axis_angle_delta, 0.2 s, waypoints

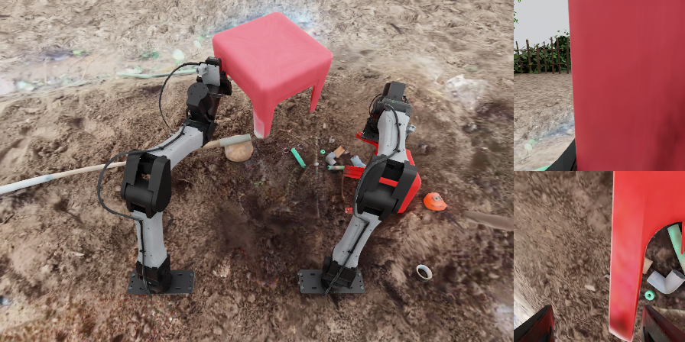R 470 -445 576, 49 -20 -85, -76 38 -52, 57. L 585 79 765, 94 -21 27, -21 -98 -1, 15. Camera -170 -36 1296, 55 0 -84, 0 -100 0

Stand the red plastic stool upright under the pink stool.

right position: 0.2 0.0 -4.0; rotation: 0.32 0.95 0.00 2.8; gripper: 5.6
left position: 0.0 0.0 0.0; gripper: 0.0
